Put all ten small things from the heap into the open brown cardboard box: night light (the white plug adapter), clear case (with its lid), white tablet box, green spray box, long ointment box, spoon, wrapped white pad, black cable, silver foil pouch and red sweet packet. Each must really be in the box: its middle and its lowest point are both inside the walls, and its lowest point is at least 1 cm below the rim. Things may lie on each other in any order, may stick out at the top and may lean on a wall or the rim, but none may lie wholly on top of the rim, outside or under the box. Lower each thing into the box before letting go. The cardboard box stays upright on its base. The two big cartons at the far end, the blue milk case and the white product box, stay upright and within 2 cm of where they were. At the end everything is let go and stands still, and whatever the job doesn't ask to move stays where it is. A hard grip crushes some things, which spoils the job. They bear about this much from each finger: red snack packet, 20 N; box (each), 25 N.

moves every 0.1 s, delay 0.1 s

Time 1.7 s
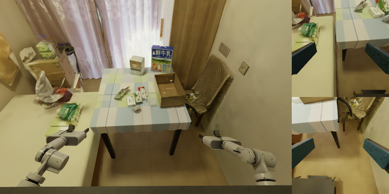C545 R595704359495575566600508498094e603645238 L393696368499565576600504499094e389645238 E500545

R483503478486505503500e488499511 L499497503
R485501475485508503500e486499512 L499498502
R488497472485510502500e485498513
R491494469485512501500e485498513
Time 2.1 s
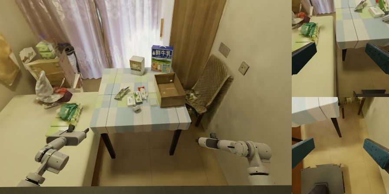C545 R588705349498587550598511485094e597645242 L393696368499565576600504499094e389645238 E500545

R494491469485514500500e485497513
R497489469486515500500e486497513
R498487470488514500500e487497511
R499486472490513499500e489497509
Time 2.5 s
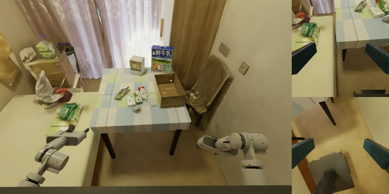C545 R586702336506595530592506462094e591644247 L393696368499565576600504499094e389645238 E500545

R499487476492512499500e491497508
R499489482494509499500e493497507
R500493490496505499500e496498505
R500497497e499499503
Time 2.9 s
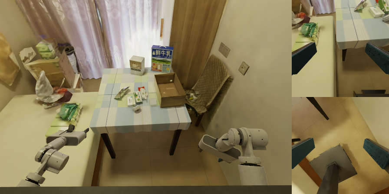C545 R586697327511598518585500448094e587643250 L393696368499565576600504499094e389645238 E500545

hold
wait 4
B505499504
B510498508
B514497511
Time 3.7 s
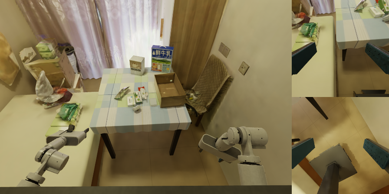C545 R586697327511598518585500447094e587643251 L393696368499565576600504499094e389645239 E500545

B517495514
B518495516
B518494516
B519494516
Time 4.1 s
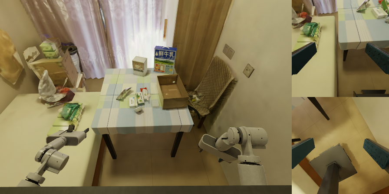C545 R588691326511598518585500448094e589637250 L394690366498565576600504499094e391639236 E500545

B519494516
B519494516
B518495516
B518495516
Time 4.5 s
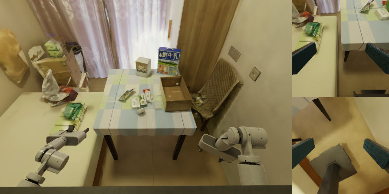C545 R591692328511598518585500447094e591638252 L398691370499565576600504498094e394640241 E500545

B518495516
B518494517
B518494517
B518494517
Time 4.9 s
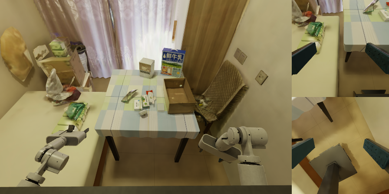C545 R588692327511598518585500448094e589638251 L394691367498565576600504500094e392640237 E500545

B518494516
B518494516
B518494516
B518495516
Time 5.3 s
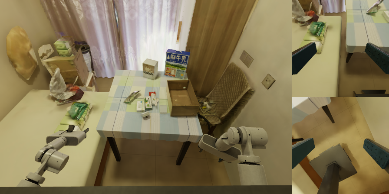C545 R589691331511598518585500448094e590637255 L395689371498565576600504500094e393639241 E500545

B518495516
B518495516
B518494516
B518494517
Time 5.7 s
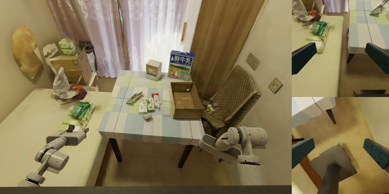C545 R588693329511598518585500448094e589639253 L395692369498565576600504499094e391641240 E500545

B518494517
B518494516
B518494516
B518494516
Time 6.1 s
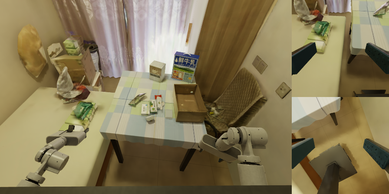C545 R580691328512598517584500445094e579638252 L388690373500565576600504497094e381639244 E500545

B518494516
B518495516
B518495516
B518495516
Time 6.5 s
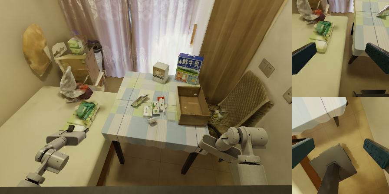C544 R587692330511598518584500446094e587639254 L395691373499565576600504498094e390640243 E500545

B518494516
B518494517
B518494516
B518494517
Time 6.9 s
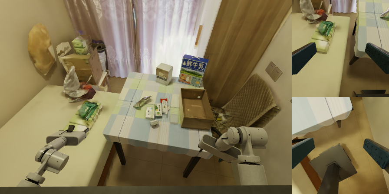C545 R586693326511598518585500448094e588639250 L393691366498565576600504500094e390641236 E500545

B518494516
B518495517
B518495517
B518495517
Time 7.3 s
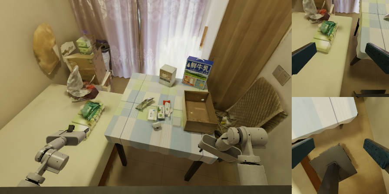C546 R588694328511598518585500447094e589640252 L395693369498565576600504499094e392642239 E500545

B518495516
B518495516
B518495516
B518495516
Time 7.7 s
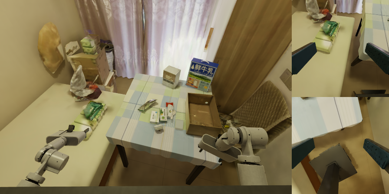C544 R583692330511598518585500447094e584639254 L390691371498565576600504499094e386640241 E500545

B518495516
B519495516
B519496516
B519496516
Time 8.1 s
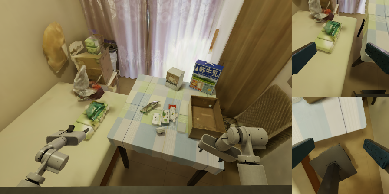C545 R588695328511598518585500447094e588641252 L394694369498565576600504499094e391643239 E500545

B519496516
B518496516
B518497517
B518497516
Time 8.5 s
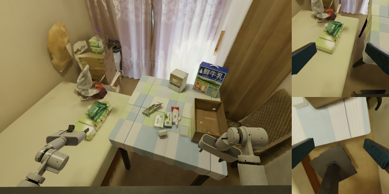C545 R589693331511598518585500448094e590639255 L396692371498565576600504500094e393641241 E500545

B519497517
B519497517
B519496516
B519496516
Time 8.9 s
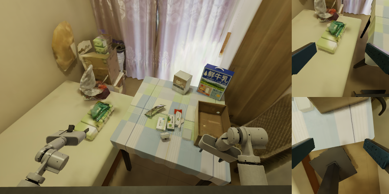C544 R590691333511598518585500448094e592637256 L397690373498565576600504500094e394639243 E500545

B518496516
B519496516
B519497517
B519497516
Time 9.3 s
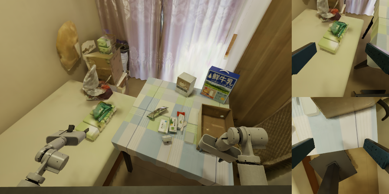C546 R585694330511598518585500447094e585641254 L392693373499565576600504498094e387642244 E500545

B519497516
B519496516
B518496517
B518496517
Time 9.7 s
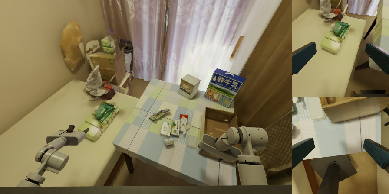C545 R586691333511598518585500447094e586637257 L393690374498565576600504499094e389639244 E500545

B518496517
B519496516
B519496516
B519497516
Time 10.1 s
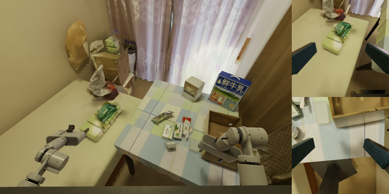C545 R587694330511598518585500448094e588640253 L394692370498565576600504499094e391642240 E500545

B519497516
B519497516
B519496516
B519496517
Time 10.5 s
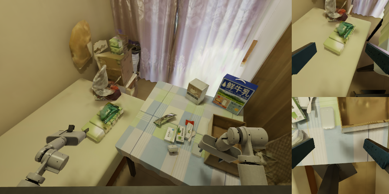C545 R581695325511598518584500446094e580641249 L389693370500565576600504497094e382643241 E500545

B519496517
B519496517
B519496516
B519496516
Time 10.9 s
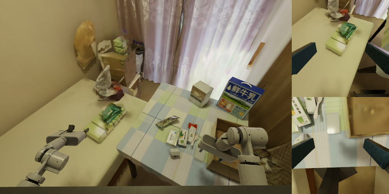C545 R587696328511598518585500447094e588642252 L394695370499565576600504498094e390644241 E500545

B519496516
B518497516
B518497516
B518497516
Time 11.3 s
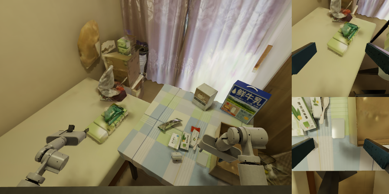C545 R587692329511598518585500447094e588639252 L394691370499565576600504499094e390640241 E500545

B519496516
B519496516
B519496516
B519496517
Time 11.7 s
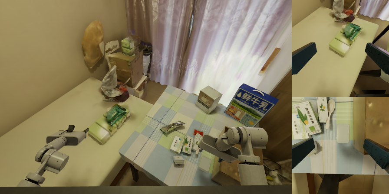C546 R586697332511598518586500449094e589644256 L393696369497565576600504501094e392645239 E500545

B519496517
B519496516
B519496516
B519496516
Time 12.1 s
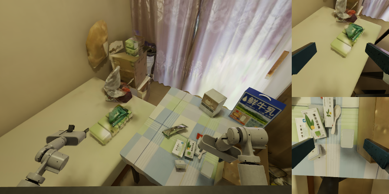C545 R586694328511598518585500447094e586640251 L393693370499565576600504498094e389642240 E500545

B519496516
B519496517
B519496516
B519496516
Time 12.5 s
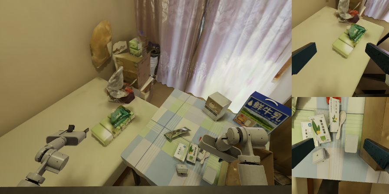C545 R587696331511598518585500447094e587643255 L394695373499565576600504498094e390644244 E500545

B519496516
B519496516
B518496517
B518496517
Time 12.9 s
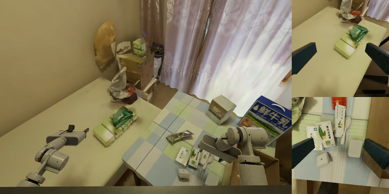C545 R585693334511598518585500447094e585640258 L392692376499565576600504499094e388641246 E500545

B518497516
B519497516
B519496516
B519496516
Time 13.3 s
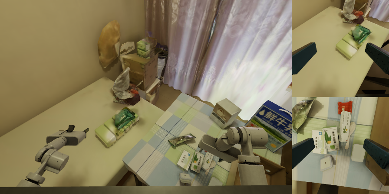C545 R591693331511598518585500448094e592640255 L398692371498565576600504499094e395641241 E500545

B519496517
B514497512
B509498508
hold
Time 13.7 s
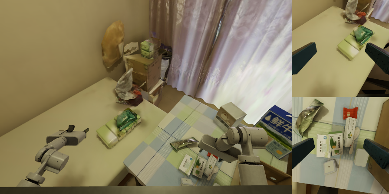C545 R587695327511598518585500447094e588641251 L394694368498565576600504499094e390643238 E500545

hold
hold
hold
hold
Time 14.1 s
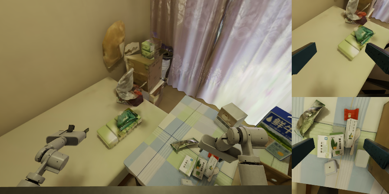C544 R588685334511598518586500448094e590632257 L395684373498565576600504500094e392633243 E500545

R497511498501499499500e504501492
R490537492502496498500e513504477
R484556482502493498500e520505467
R486548479501494499500e518503472
R494522488e509501486
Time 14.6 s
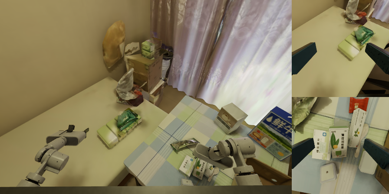C544 R583701329511597521589500454094e594633250 L395684373498565576600504500094e392633243 E500545

R499504498
hold
hold
hold
R502504502500500500472
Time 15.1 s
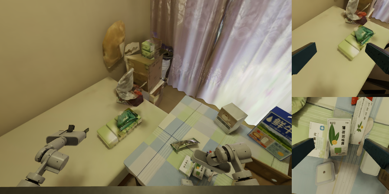C544 R582704327511597521589499455094e596633247 L395684373498565576600504500094e392633243 E500545

R503509503500500500472
R502508503500500500482
R501507503500500501494
R501508502
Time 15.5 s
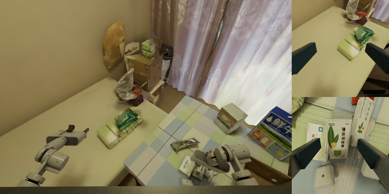C544 R582707328511597521589500455068e597633247 L395684373498565576600504500094e392633243 E500545

R501508502
R501507502
R501506502
R501506501
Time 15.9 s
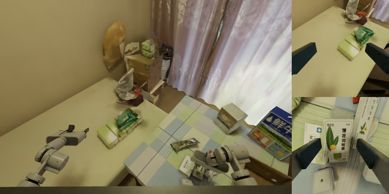C544 R583711329510597521589500455066e597633248 L395684373498565576600504500094e392633243 E500545

R501505501e506499502
R500504501e506499502
R501504502
R500504501
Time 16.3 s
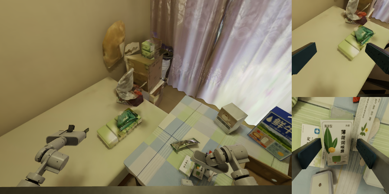C544 R584713329510597521589500455066e598633249 L395684373498565576600504500094e392633243 E500545

R500503501
R500502501
R501502500
R500502500
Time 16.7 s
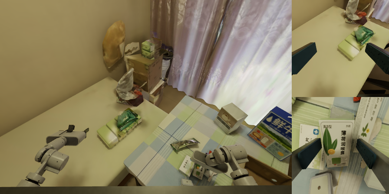C544 R584714330510597521589500455066e598633249 L395684373498565576600504500094e392633243 E500545

R500502501
R500502501
R500502501
R500502500
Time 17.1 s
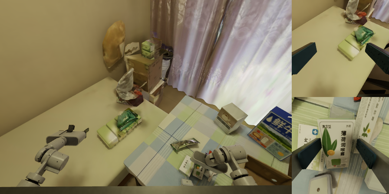C544 R584716330510597521589500455066e598633249 L395684373498565576600504500094e392633243 E500545

R500502500
R500502501
R500502501
R501502501
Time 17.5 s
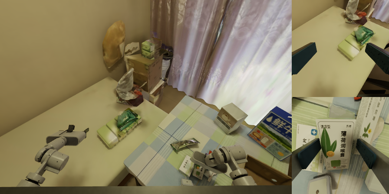C544 R584717330511597521589500455066e598633249 L395684373498565576600504500094e392633243 E500545

R501502500
R500501500
hold
hold
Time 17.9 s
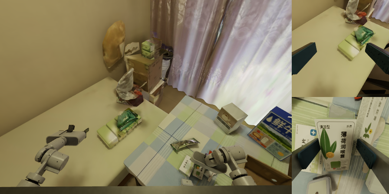C544 R584717330511597521589500455066e598633249 L395684373498565576600504500094e392633243 E500545

hold
R500499500501500500495
R500499500500500500495
R500500500500500500493
R500499500500500500493
R500499500500500499493
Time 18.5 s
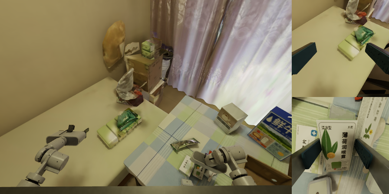C544 R584717331510597522589500455058e598633249 L395684373498565576600504500094e392633243 E500545

R500499500500500500493
R500500500500500500493
R500500500500500500493
R500499500500500500493
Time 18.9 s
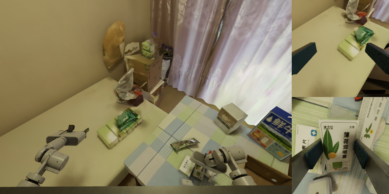C544 R584717331511597522589500455051e598633249 L395684373498565576600504500094e392633243 E500545

R500499500500500500493
R500500500500500500495
R500500500500500500495
R500493500500500500507
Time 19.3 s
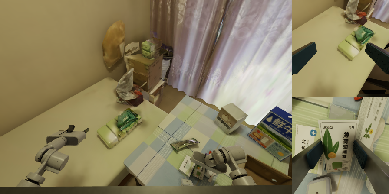C544 R584717331511597522589500455050e598633249 L395684373498565576600504500094e392633243 E500545

R500487500
R500486500
R500486500
R500485500
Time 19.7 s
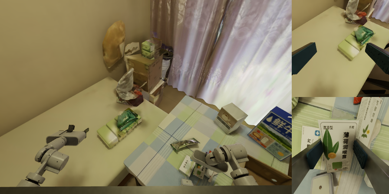C544 R584713331511597522589500455050e598633249 L395684373498565576600504500094e392633243 E500545

R500492500
R500498500
hold
hold
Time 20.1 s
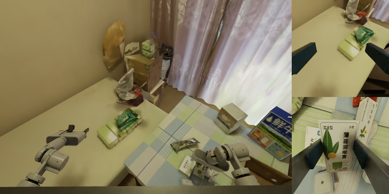C544 R583710330510597522589500455050e599633250 L395684373498565576600504500094e392633243 E500545

hold
R507498500499501500500e502500501
R525494500498505500500e508499505
R546487500496509500500e518499509
R563477501495511501500e526497514
R573466502495513502500e532495517
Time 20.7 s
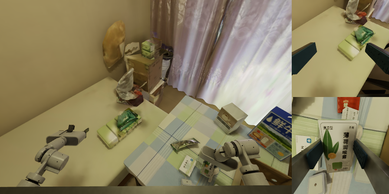C544 R597706330512598516585498447050e604633252 L395684373498565576600504500094e392633243 E500545

R576455502497514504500e537493519
R573444502499512505500e540490520
R568437501501509505500e542487519
R559434500504507505500e540485518
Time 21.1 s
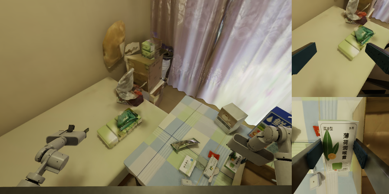C544 R628686332508599510574501433050e619630260 L395684373498565576600504500094e392633243 E500545

R548436499505504504500e537484515
R537444497505502503500e531484513
R526456496504501501500e523487509
R514473497e514492505
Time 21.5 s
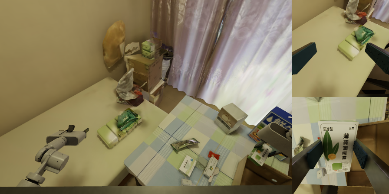C544 R647662331503599516570509429050e633624266 L395684373498565576600504500094e392633243 E500545

R506490499e505496502
R501498500
hold
hold
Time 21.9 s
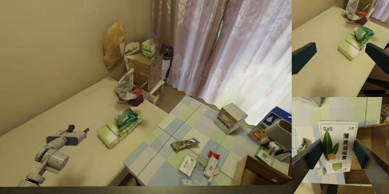C544 R649657331503598517570510429050e635623267 L395684373498565576600504500094e392633243 E500545

hold
R500509496e497503495
R501534485495500500500e489510483
R500566466489499500500e480517469
R498589444484498499500e472520455
R496600421481497498500e467519446
